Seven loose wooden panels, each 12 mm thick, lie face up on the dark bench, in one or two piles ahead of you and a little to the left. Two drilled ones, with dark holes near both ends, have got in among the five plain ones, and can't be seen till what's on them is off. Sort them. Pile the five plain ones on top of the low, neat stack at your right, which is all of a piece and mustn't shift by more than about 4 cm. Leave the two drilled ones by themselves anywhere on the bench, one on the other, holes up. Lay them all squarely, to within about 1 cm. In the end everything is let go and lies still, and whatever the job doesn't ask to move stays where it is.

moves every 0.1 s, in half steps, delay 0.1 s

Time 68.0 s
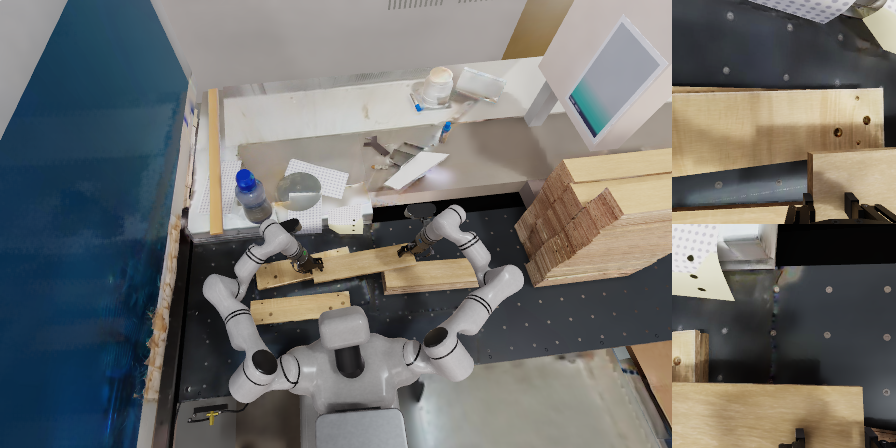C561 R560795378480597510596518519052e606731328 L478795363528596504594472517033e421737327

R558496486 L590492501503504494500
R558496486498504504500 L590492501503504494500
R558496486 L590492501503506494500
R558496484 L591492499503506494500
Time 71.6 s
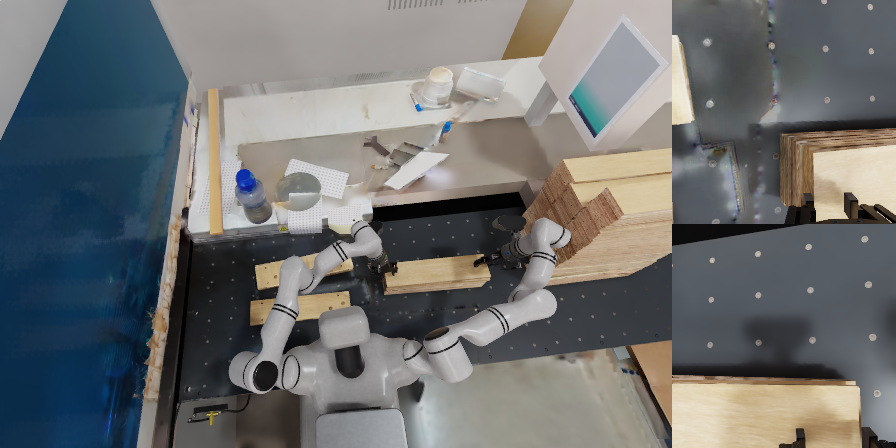C561 R626798368479597512597520511052e618724312 L541797360530595502595470507032e472726331

hold
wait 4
R500488500 L500486500
R500474500 L500472500
R481470506 L482470502
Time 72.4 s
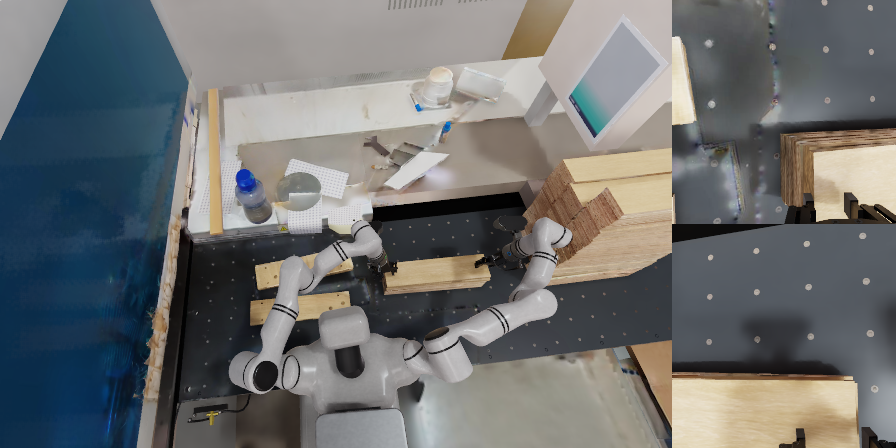C561 R627796367479597511597520510052e618723312 L541796360529596502595471507032e471725331

R461474510502498498500 L463476504500498500500
R443486510 L441488506
R437496508 L431496505500496500500
R431500511500496500500 L425500506
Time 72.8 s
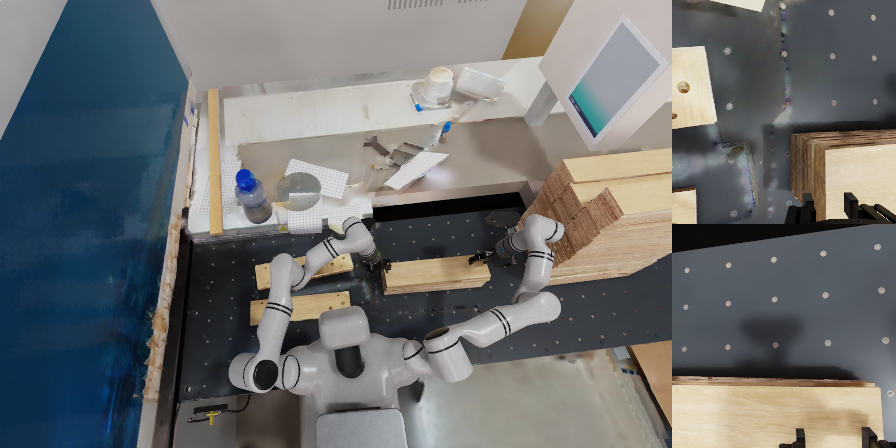C561 R618792369480597512598519511052e619723310 L533792360529596503595471508032e464725333

R426502513 L427500507
R426502513502496502500 L425502506500496500500
R424500514502494502500 L425502504
R424500514 L425502504
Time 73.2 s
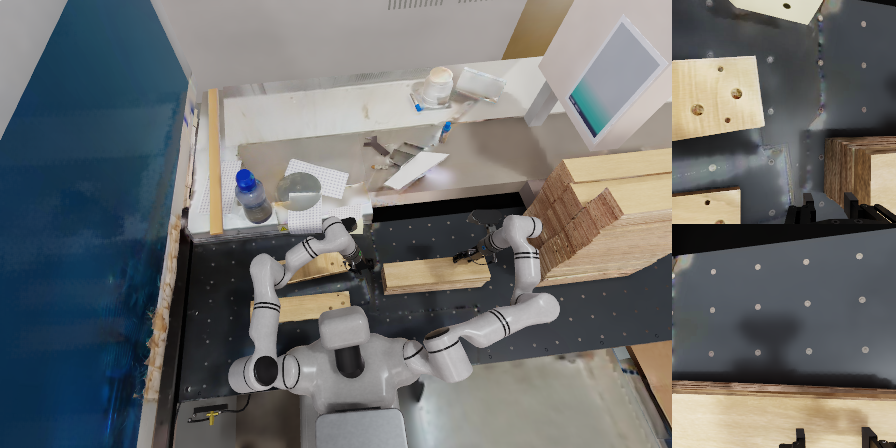C561 R605792370480597511598519512052e619725310 L519792361529596503595471510032e450728335

R422500514 L427500505500496500500
R424500512502494500500 L425500506
R424500514502494500500 L425500504
R424500514 L425500504500496500500
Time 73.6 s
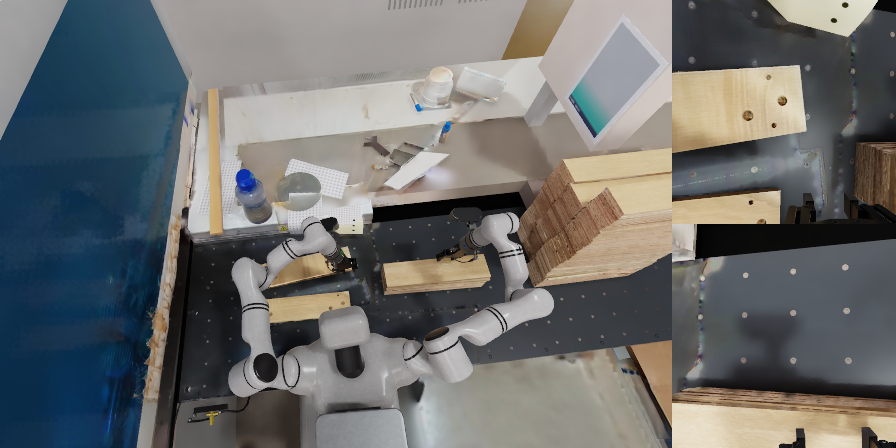C561 R590792372480597511597518514052e617726314 L504792362529596504595471511032e438731334

R424498514500494502500 L427500505
R424498514500494502500 L427500505
R422498514 L425500504500496500500
R422498512502496502500 L425500504e452516477
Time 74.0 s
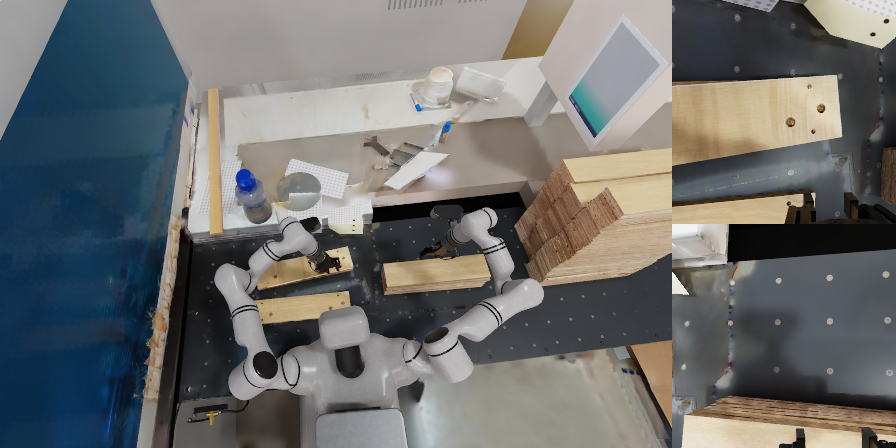C561 R576792375480597510597519515052e613728320 L490792362529596504595471513032e427732330

R422498512502494502500 L425500504e456516477
R422500512 L425504502498496500500
R422498514 L425502502
R422500514502494500500 L425502504500496500500
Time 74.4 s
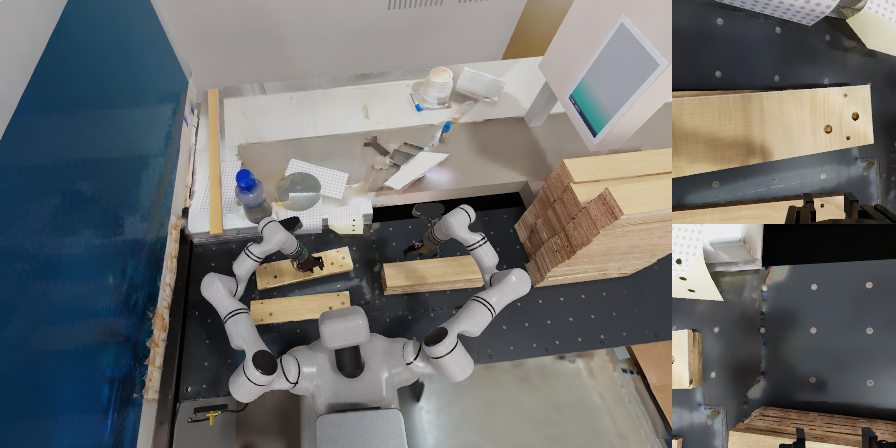C561 R562792377479597510597519517052e607729327 L476792363529596504595471514032e418734326

R422500512502494500500e452514541 L427504505
R421506510e450518537 L427510503500494500500
R421512510500496502500 L427516503498494500500
R425520508 L427524503
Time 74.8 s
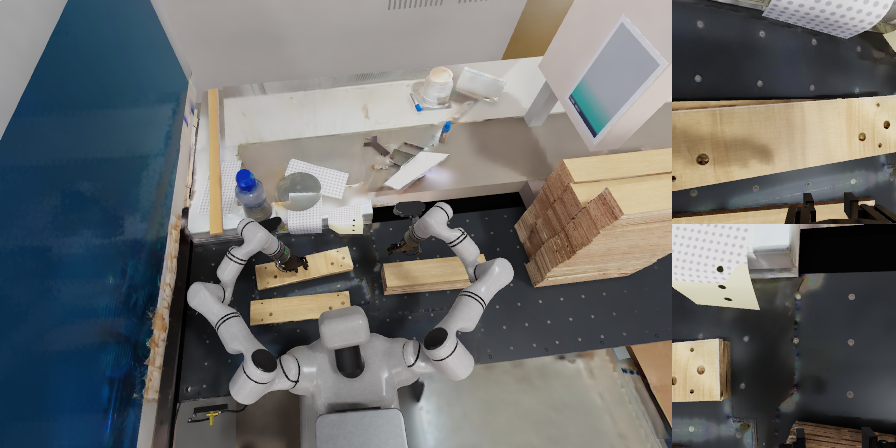C561 R548793379480597510596518519051e598731335 L462793364529596505594471515032e410735321

R427526511500496502500 L431528503500494500500
R427530509 L433530503500494500500
R427530509 L433532503
R427530507500496502500 L431532503500494500500
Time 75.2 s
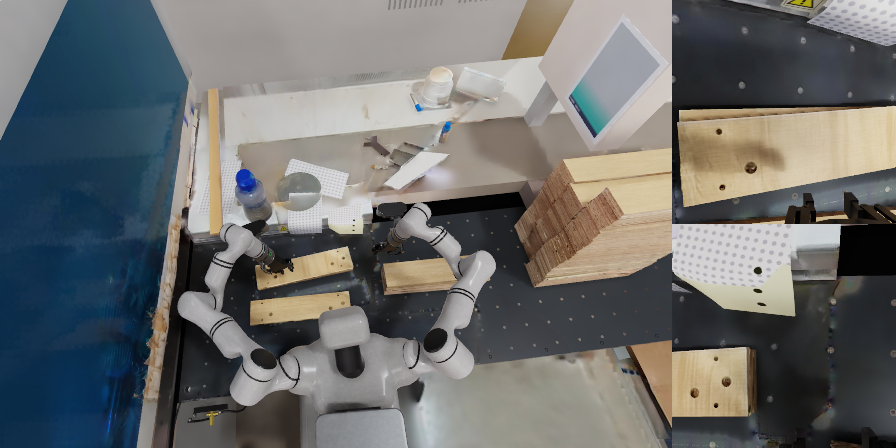C561 R534799381479597510596518520051e589734340 L448798364529596505594471516032e404736315

R429530507 L433532503500494500500
R429530509500496502500 L434532501
R427528509 L434532501498494500500
R431528507 L438530502498494500500
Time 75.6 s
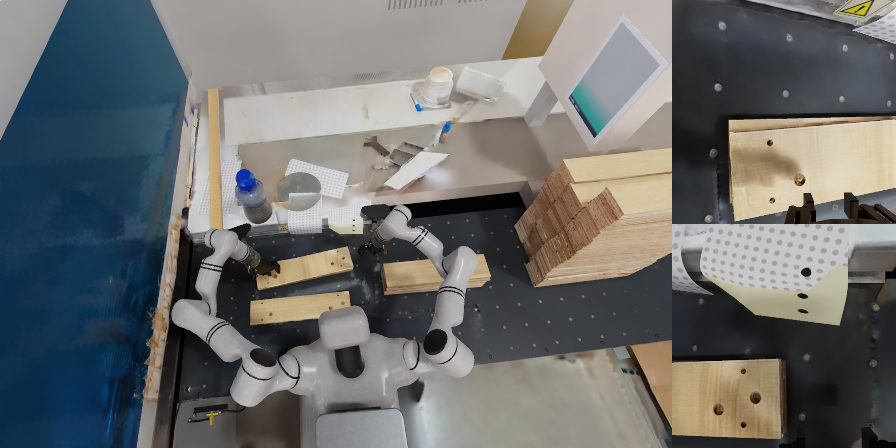C561 R521805384479597509596519522051e579737343 L435805365528596506594471518032e401738310

R439524504500496500500 L447526503
R458516502 L464518502
R464512500 L470514501
R470512503 L472514499
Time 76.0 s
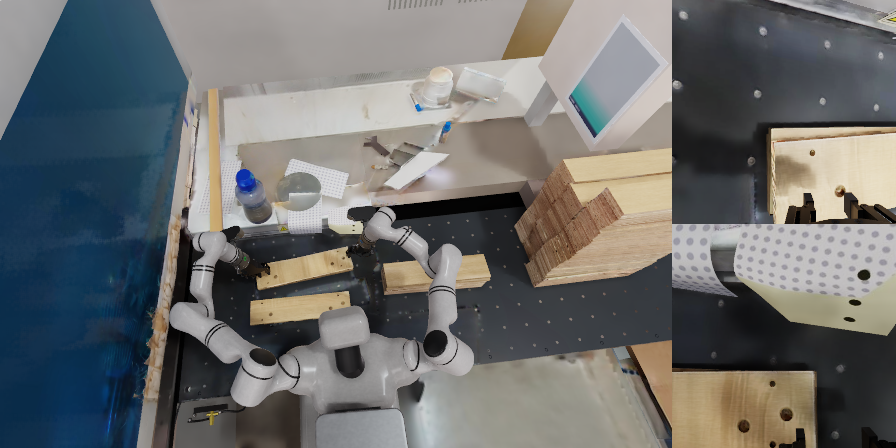C561 R512810385479597509595519523051e570738345 L426809366529596506594471520032e400738309

R470512501 L474514499
R476508502 L478512500500496500500
R480506500 L484508500
R482506500 L484508498
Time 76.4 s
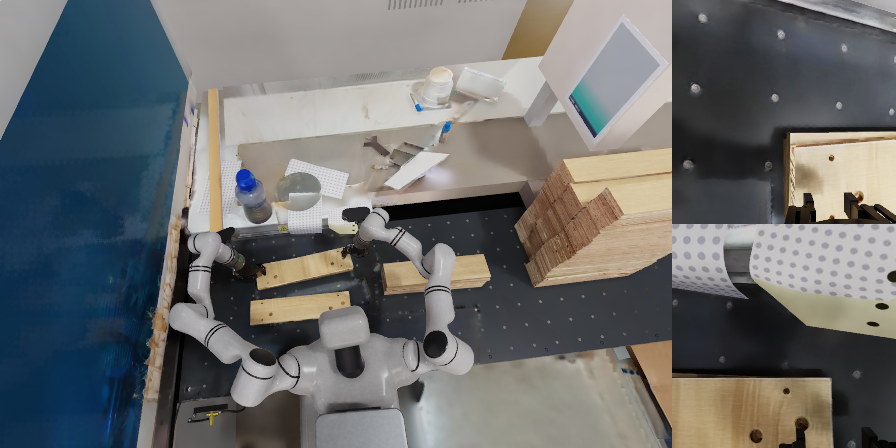C561 R508812385479597509595519523051e566739345 L422811366529596507593471521032e399739308

R482506500 L486508501
R482506500 L486508501
R484506500 L486506501
R486504501 L490504499
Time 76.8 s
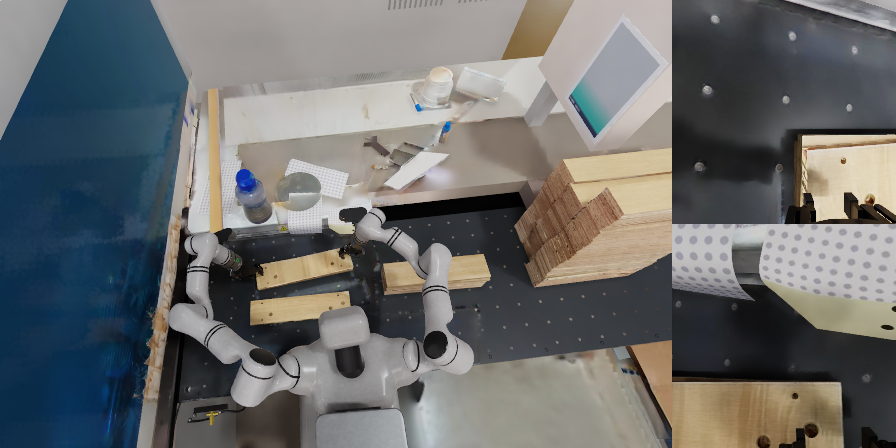C561 R505813386479597509595519523051e564739345 L419812366529596507593471521032e399739308

R492500499 L496502500
R494500499
R496500500
hold
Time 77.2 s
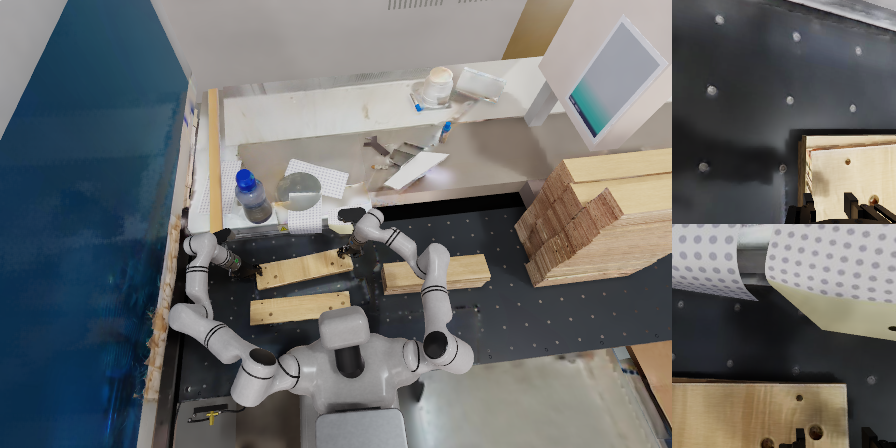C561 R504813386479597509595519524051e563739345 L418813366529596507593471521032e399739308

R496500500
R496500500
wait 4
R498510498500498502500 L498512500
R498520498 L498524498
R502524498 L500526496
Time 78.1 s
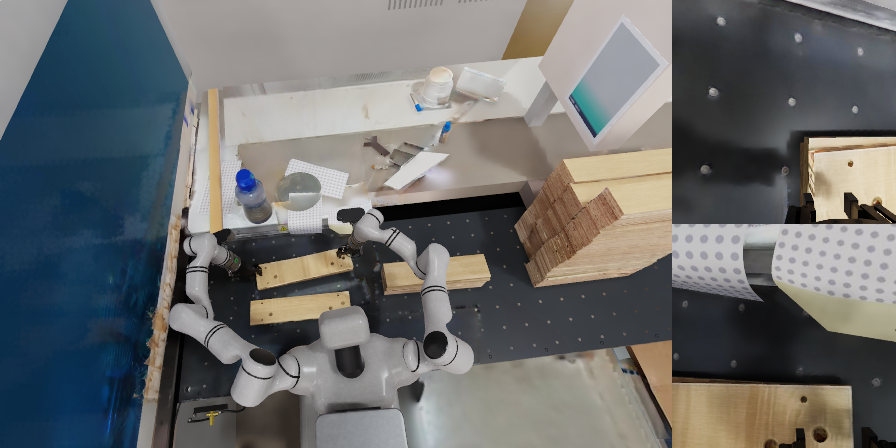C561 R503814386478597509595520525051e562740345 L418814366528596507593471521032e399739308

R502522498 L502522496
R492514497 L512512501
R483508494 L520504504
R477500494 L525500507500500498500
